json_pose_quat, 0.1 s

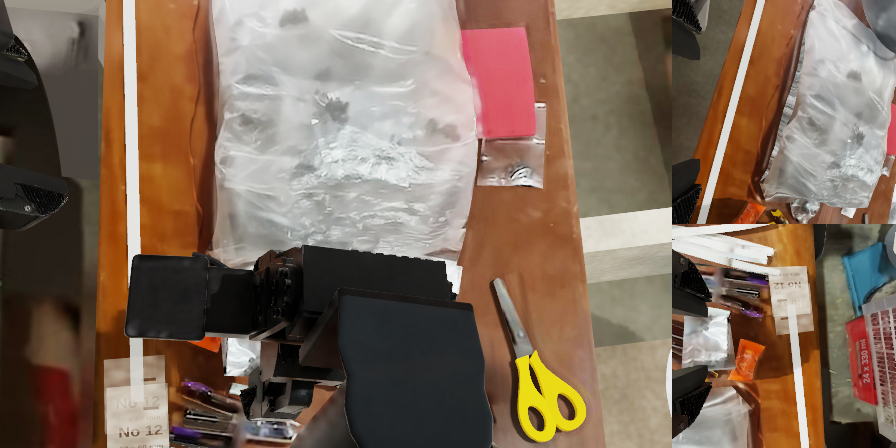R 323 54 55, 2 32 -95, 100 6 4, 45. L 463 227 92, 22 -47 -85, -91 -42 0, 82. Camera 187 -21 917, 27 3 -96, 11 -99 0
{"right": {"position": [0.323, 0.054, 0.055], "rotation": [0.104, -0.673, -0.722, -0.124], "gripper": 0.045}, "left": {"position": [0.463, 0.227, 0.092], "rotation": [0.147, 0.812, -0.517, 0.227], "gripper": 0.082}}

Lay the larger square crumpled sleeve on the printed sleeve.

{"right": {"position": [0.310, 0.083, 0.052], "rotation": [0.104, -0.663, -0.731, -0.123], "gripper": 0.034}}
